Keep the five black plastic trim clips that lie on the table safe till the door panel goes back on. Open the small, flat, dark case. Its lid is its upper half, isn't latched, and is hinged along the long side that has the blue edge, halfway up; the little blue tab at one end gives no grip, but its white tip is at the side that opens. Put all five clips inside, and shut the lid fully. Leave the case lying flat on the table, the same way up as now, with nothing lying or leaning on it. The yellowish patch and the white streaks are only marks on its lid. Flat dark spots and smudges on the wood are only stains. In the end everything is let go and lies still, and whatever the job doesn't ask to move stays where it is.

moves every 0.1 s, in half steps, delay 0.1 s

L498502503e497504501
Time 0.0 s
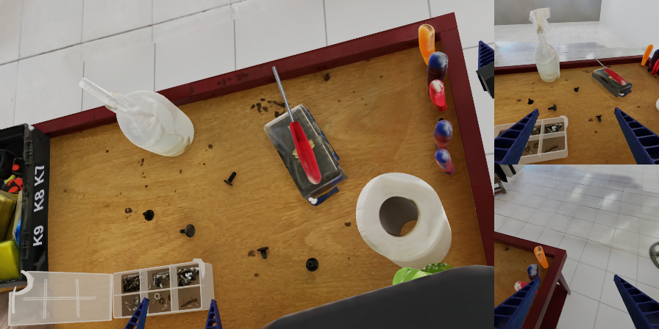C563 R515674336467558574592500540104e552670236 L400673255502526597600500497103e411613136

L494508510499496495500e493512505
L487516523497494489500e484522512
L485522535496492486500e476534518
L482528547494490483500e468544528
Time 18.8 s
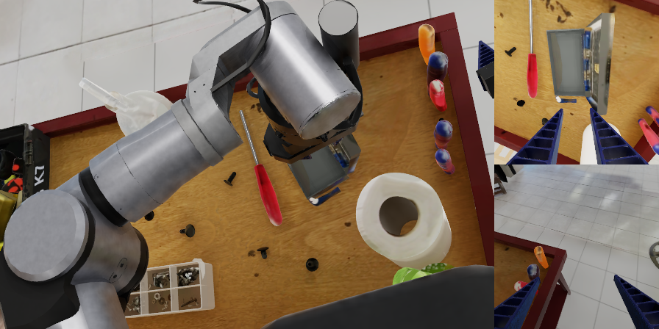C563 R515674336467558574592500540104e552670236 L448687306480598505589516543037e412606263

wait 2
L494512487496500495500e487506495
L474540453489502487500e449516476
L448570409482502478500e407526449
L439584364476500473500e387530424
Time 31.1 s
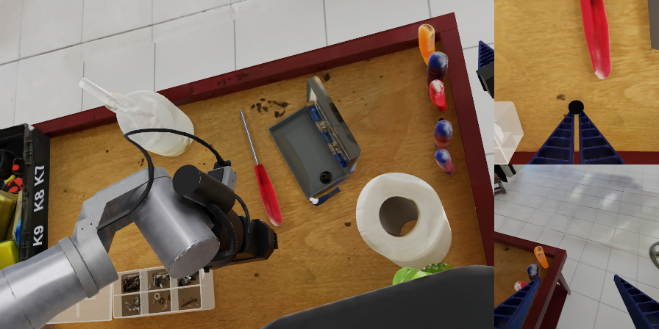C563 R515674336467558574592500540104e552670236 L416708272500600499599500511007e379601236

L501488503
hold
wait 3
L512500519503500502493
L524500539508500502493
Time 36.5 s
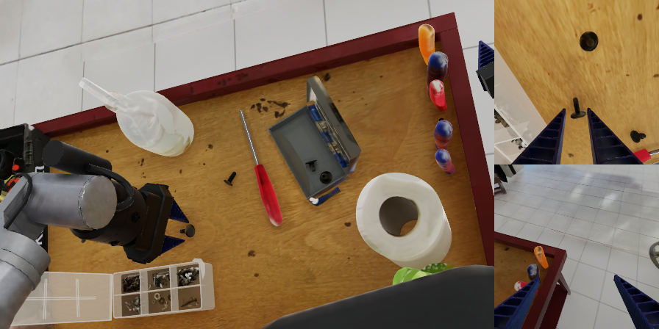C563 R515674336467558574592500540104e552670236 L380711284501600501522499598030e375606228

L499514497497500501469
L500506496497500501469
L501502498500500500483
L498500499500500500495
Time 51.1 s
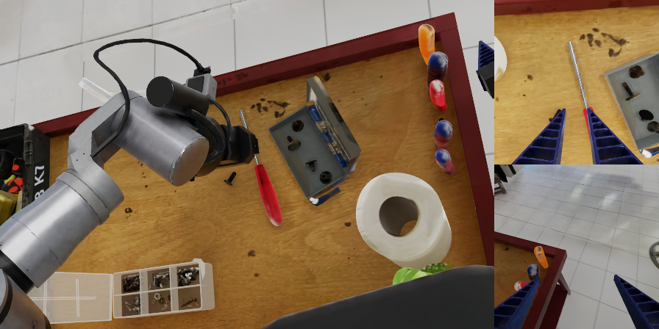C563 R515674336467558574592500540104e552670236 L408706311498598520600501505030e387604247

L467500472495506497500e481496477
L486500488e492498491
hold
hold
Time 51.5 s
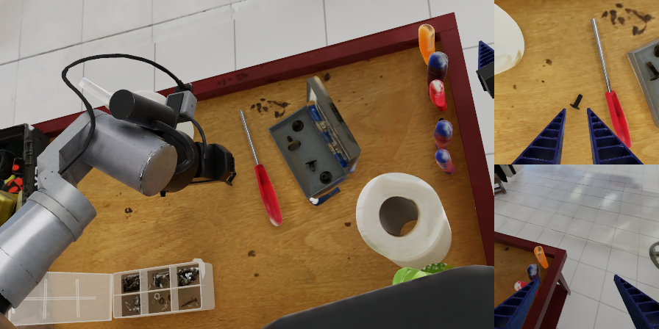C563 R515674336467558574592500540104e552670236 L401705305500599517600500502030e383603242

hold
hold
L502524501
L503544499
L500536496
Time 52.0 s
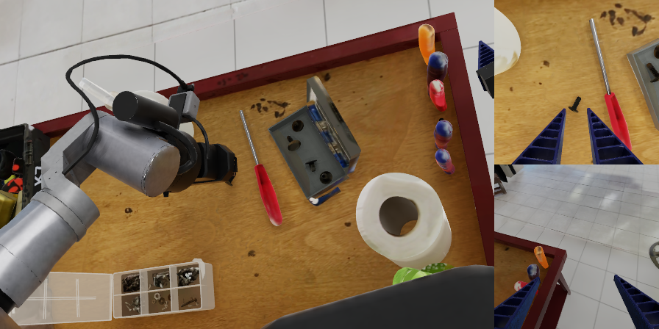C563 R515674336467558574592500540104e552670236 L402710306500598517600499501030e384605242

L498520499
L499516502
L500512500500500500470
L498506499499500502470
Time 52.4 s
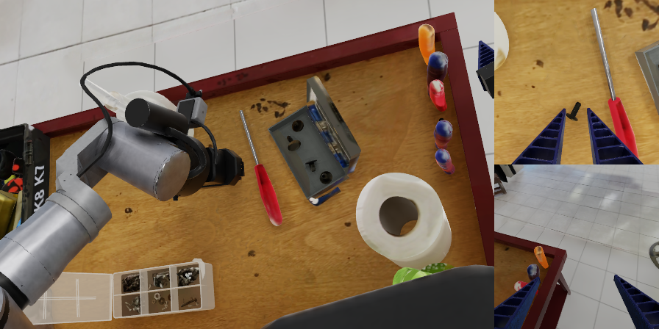C563 R515674336467558574592500540104e552670236 L402713305500599517600500502024e385607243

L500502500500500500483
L500502500500500500494
L500500500500500500494
L498500499500500500494
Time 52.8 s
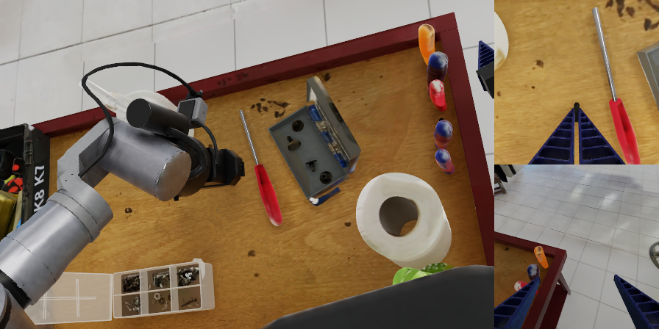C563 R515674336467558574592500540104e552670236 L402713305500599517600500502007e385607243

L498492499
L500482500
L502462501
L502446504
L501462505
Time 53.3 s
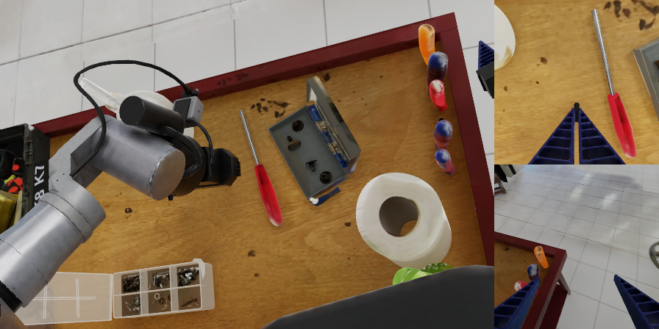C563 R515674336467558574592500540104e552670236 L402708305500599517600500502007e384605242

L502486504
hold
hold
hold
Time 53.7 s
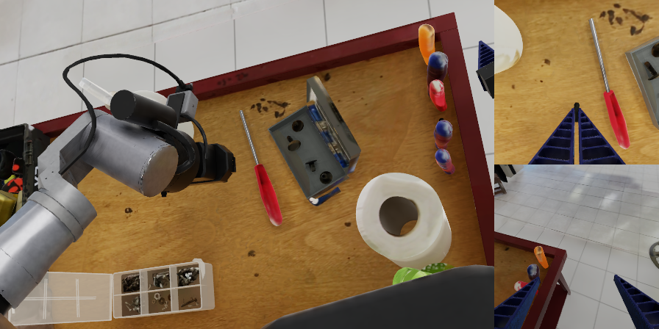C563 R515674336467558574592500540104e552670236 L402705305500599517600500502007e384603243

hold
L525500505
L549500512
L562500517
L556500516
L554500515
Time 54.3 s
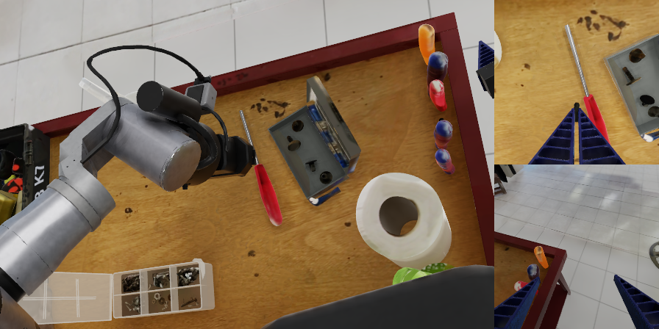C563 R515674336467558574592500540104e552670236 L411705308500599517600499503007e387604246

L555498513
L558498512
L558498512
L557500509
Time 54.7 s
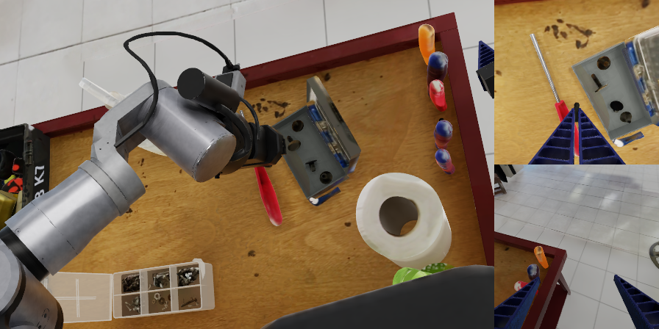C563 R515674336467558574592500540104e552670236 L424705310500599517600499502007e393605252

L554500510
L542518508
L528536507
L511536501
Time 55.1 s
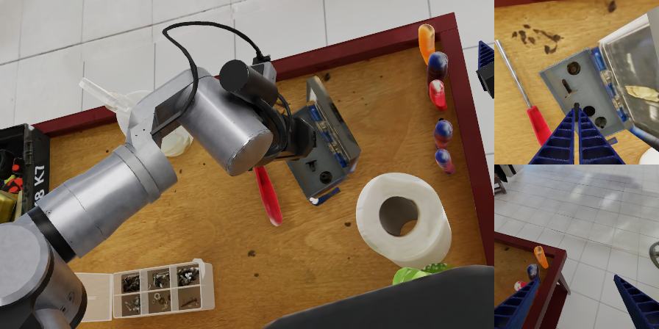C563 R515674336467558574592500540104e552670236 L434708312500599517600500502007e398607256

L500526500
L497512501500500500514
L500504500500500500514
L502500501500500500511
